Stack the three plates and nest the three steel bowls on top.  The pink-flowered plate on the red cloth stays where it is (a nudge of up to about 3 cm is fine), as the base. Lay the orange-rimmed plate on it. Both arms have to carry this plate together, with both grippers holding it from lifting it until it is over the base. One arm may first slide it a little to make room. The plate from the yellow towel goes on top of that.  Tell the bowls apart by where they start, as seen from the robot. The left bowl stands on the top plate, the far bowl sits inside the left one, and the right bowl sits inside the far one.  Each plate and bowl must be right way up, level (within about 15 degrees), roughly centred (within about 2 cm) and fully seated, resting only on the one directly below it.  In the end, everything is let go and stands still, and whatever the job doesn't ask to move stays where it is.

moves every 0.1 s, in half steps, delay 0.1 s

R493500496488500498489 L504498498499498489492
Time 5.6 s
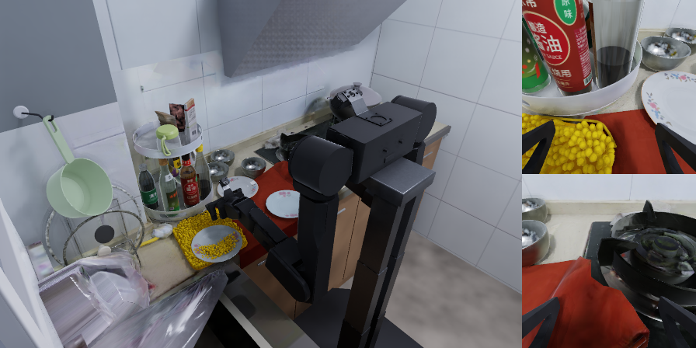C535 R541708579440538570576499565100e626703495 L455706505440537571576499565099e525703406

R488500492476498498489 L508498499499498476492
R477486493470498501478 L511484499505496470483
R471472497471498504485 L512474505507496467488
R468470494469500505477 L512470508509496465481
R476476498467500501486 L508470506506494468488
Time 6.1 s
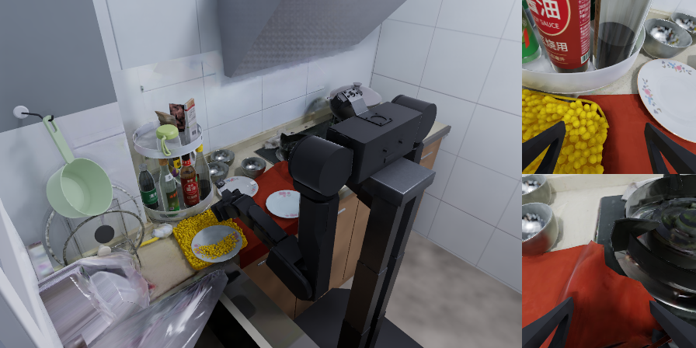C535 R537711575441560554574514566065e621704498 L458708503452555568571479567073e526704409

R474478496466500503477 L509474505507494467482
R476478501468502504486 L512474508509496465489
R474482496466500503477 L509476505506496465482e485502530
R476486498465500501486 L508474506507496467489e480500527
R473490498463500500485e467492548 L506474508505498470482
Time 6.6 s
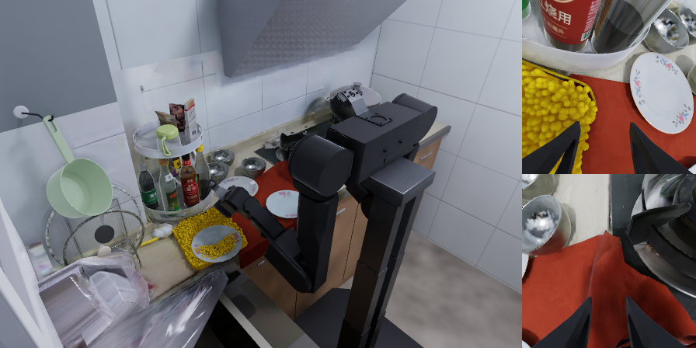C535 R532708572441575532573532560025e612704505 L462707502469567567557457570042e525705416

R471494494463500500494e473488553 L505478504503496469488
R469496490466496497500 L505478507506496465481
R471496491466496497500 L509478511507496464489e461496514
R467496490464496499500e477482554 L514480512506496465494e455494504
R465496489463496500500e512468591 L517482504501500472500
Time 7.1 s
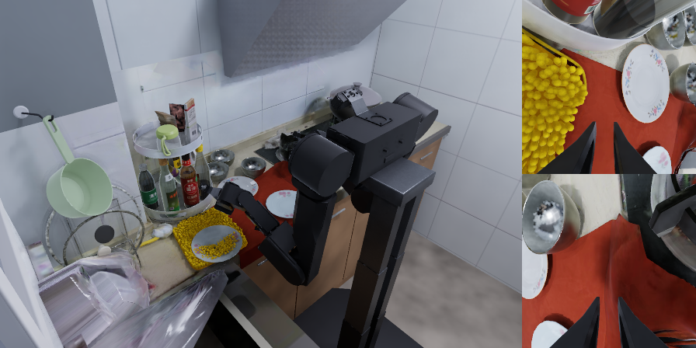C535 R526707568441581504573551545018e606700517 L465705502490574567536440572017e520704421

R474500491467494493500 L518482507503498469500
R487504502471496488500 L517484514504498467500e461492506
R467500490473494495500 L517488520507498467500e454490498
R460502482475494495500e482470555 L517496511502502473500
R450504476485498496500e472478536 L522510521507502482500
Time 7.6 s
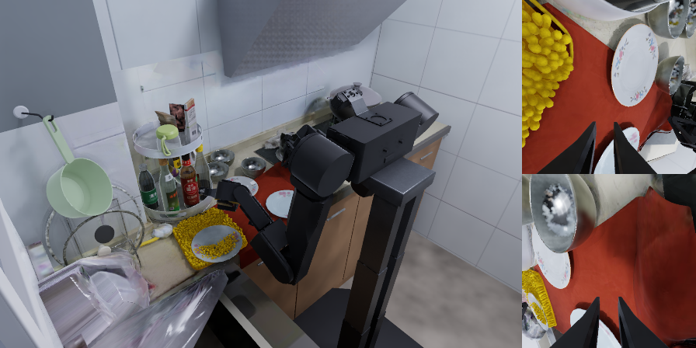C535 R518707563443579477573561531018e605694532 L471703503509571569514430570017e514703421

R444506479 L533522538515502492500e514502493
R437504470 L544532540516502490500e523504488
R430504462 L540544524506506492500
R436504464e463484519 L526538519505504491500
R450504473e477478527 L517528520505500491500
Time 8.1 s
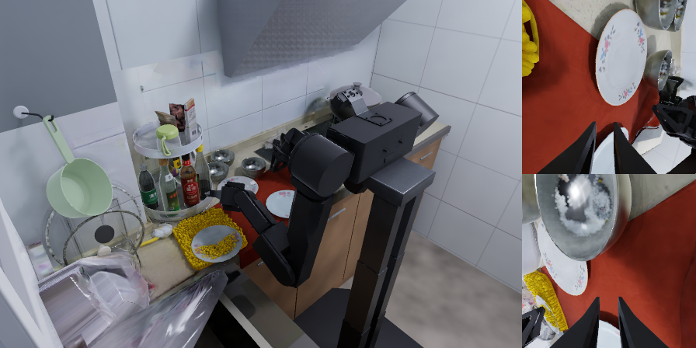C535 R504710556443579478574561529018e597691535 L476707511512563577514422561017e515703420

R468504486 L513526516504500493500e493498489
R479504497 L511524509502502491500e486496483
R478504489 L507526495494504498500
R473500485e487486518 L501520493
R475498486e489482522 L505514494
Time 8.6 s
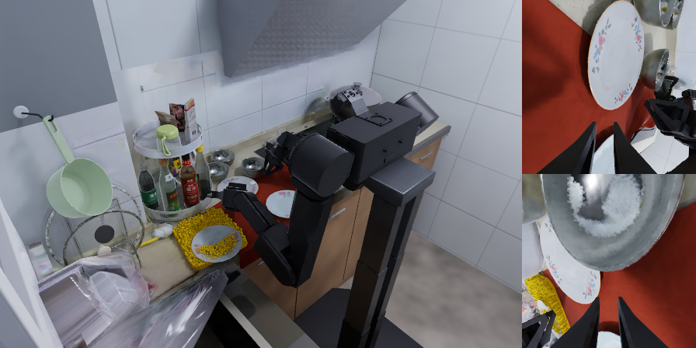C535 R498711553444580477574560529018e593689538 L477709514513559580512420558017e515703419

R483498496 L504514495e487496484
R494502508 L504514495e484496481
R492504501 L505514491
R487500497 L504512493
R488498498e496488515 L507510495
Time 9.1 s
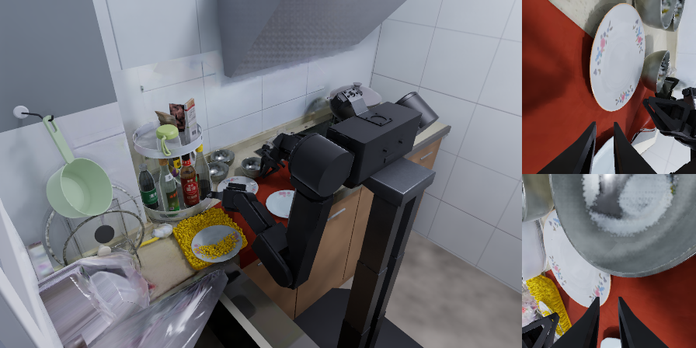C535 R496712552445580478574559530018e591688540 L476709514512560579512420558017e513703418

R488494498e496488515 L507510495
R494492500 L507510495
R502496510 L507510495
R502498510 L507510495
R502496510 L504510495
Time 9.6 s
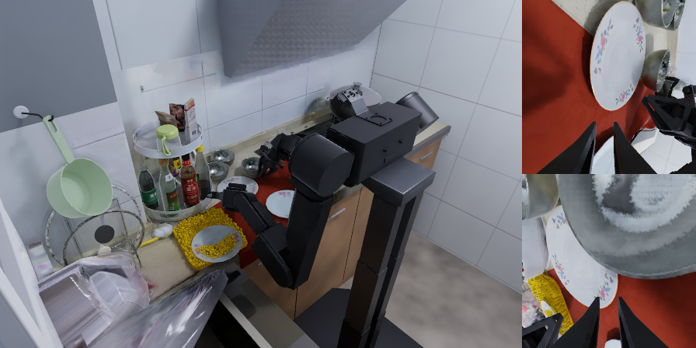C535 R494712550444580476574560530018e590687541 L477709514513560579511420559017e513703418

R502498510 L503508497
R502496510 L501506498
R502498510
R502498510
R502496510
R502498510
R502496510
R502496510
R499510510
R497524510
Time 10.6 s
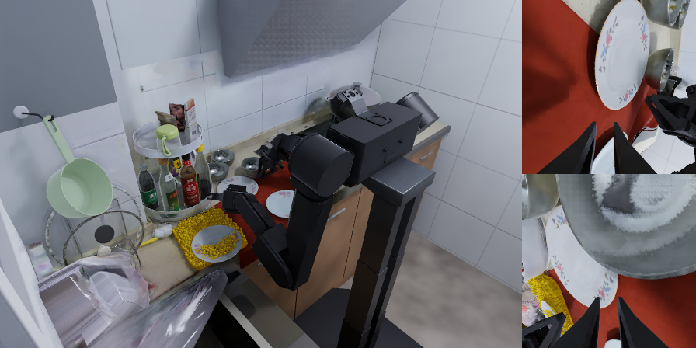C535 R494712551444580477573560531018e590687540 L477710514513560579511420559017e513703417

R496538505
R493542496
R486532488
R481522479493500499500
R481512479
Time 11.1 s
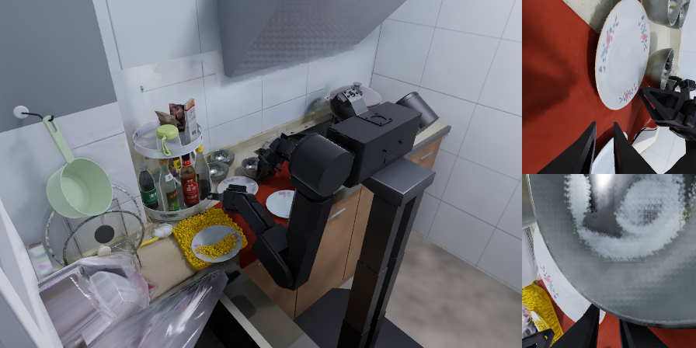C535 R491718552445581479574559532018e589687539 L477710514513560579511420559017e513703417

R483508483
R485506487
R486504488
R491500489497498500482
R494498492497498500482
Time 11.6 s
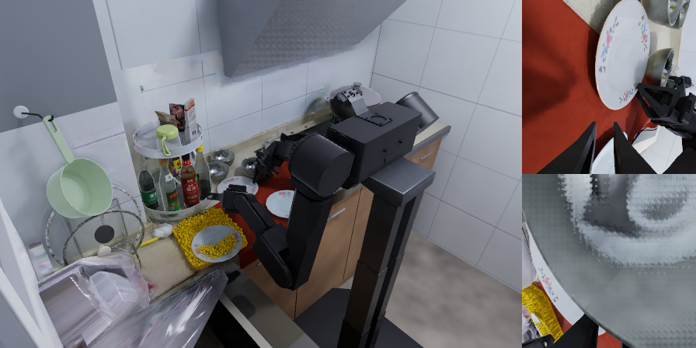C535 R489720550445580478574559532009e587687538 L477710514513560579511420559017e513703417

R494498495497500500492
R495500496497502500493
R495500496497500500493
R512502489
R526502482
R535502480
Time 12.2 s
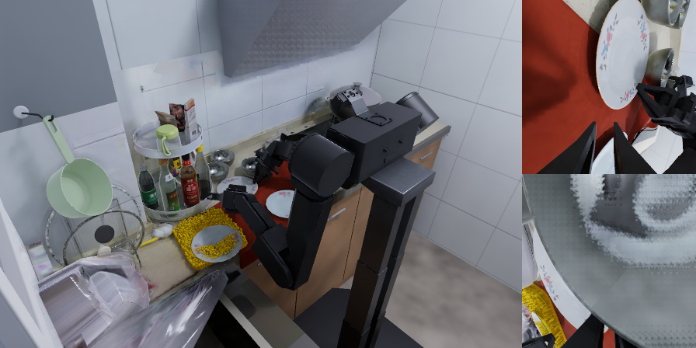C535 R490718549444580478573560532008e588688538 L477710514513560579511420559017e513703417

R540510484
R539512488
R531512492
R528516492
R528516492
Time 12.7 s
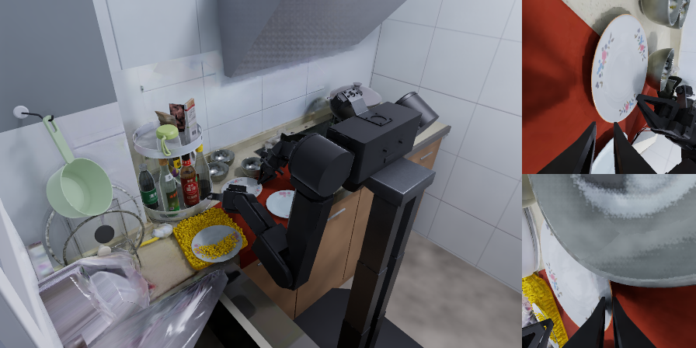C535 R494718547443579478572561532007e593690537 L477710514513560579511420559017e513703417

R531516492
R532518493497502495494
R532518493
R527518496
R523518498
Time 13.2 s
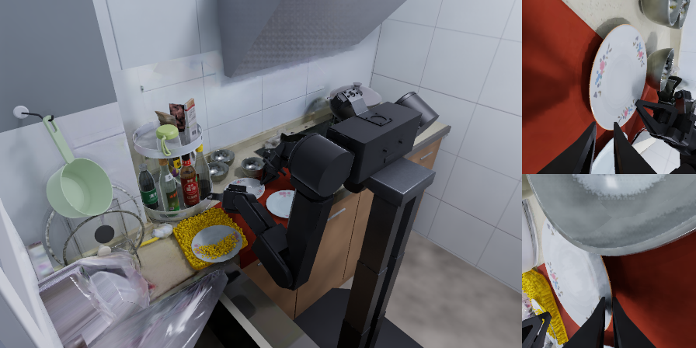C535 R497717546443579477572562532007e595691536 L477710514513560579511420559017e513703417

R520518498
R518518497
R517518499
R514518499
R514518499
R514518499
R514518499
R514518499
R514518499
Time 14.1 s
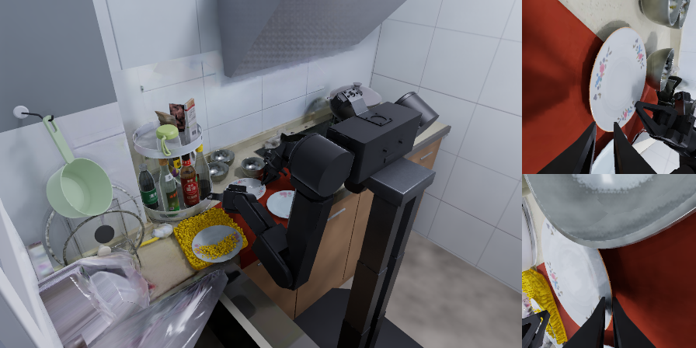C535 R498718545443579477572561532007e596691536 L477710514513560579511420559017e513703417

R513516500
R507510501
R503504503
hold
hold
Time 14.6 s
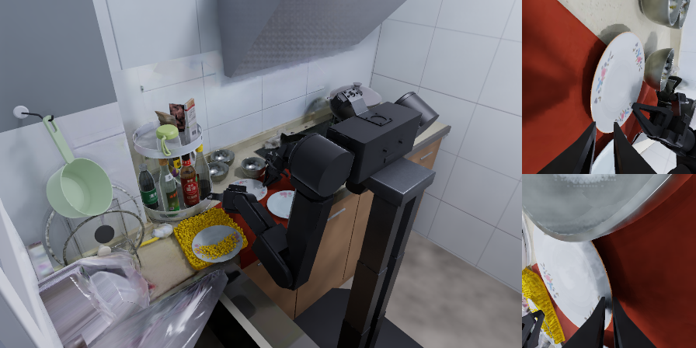C535 R499719545444580477573561531008e597691535 L477710514513560579511420559017e513703417

L499514502
L499530504
L499540507
L502538510
L504522511
L507510516
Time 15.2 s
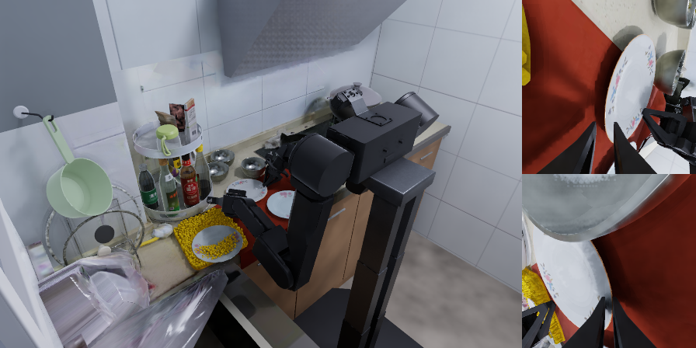C535 R499719545444580477573561531008e597691535 L476718514513561578512421560017e514703417

L509502523
L509500526
L509496529
L505492531
L505490531
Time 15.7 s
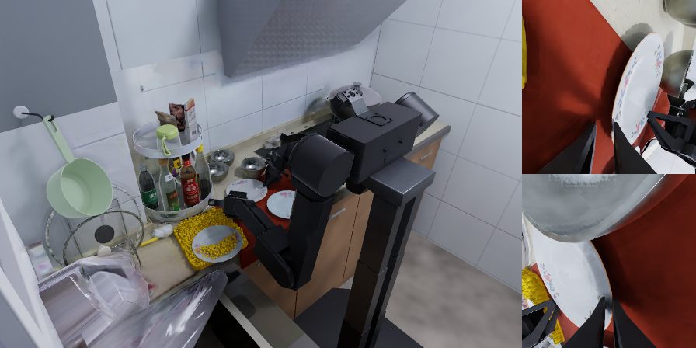C535 R499719545444580477573560531008e597691536 L477720516514562578511421561017e514703418

L504488527
L502488525
L501488524
L500488521
L500488518
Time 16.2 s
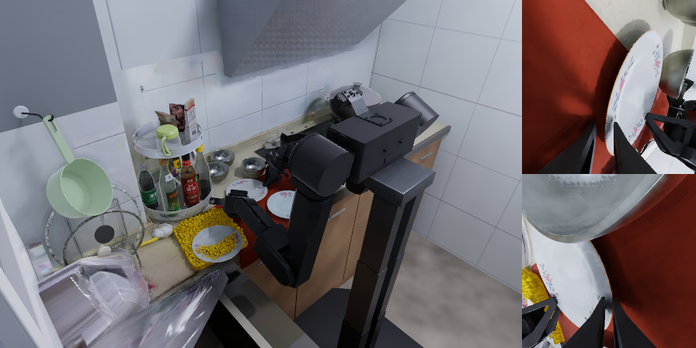C535 R499719545444580477573560531008e597691536 L478720518514561578511421560017e514703420

L500488516
L499488517
L500490513
L499490510
L499490510
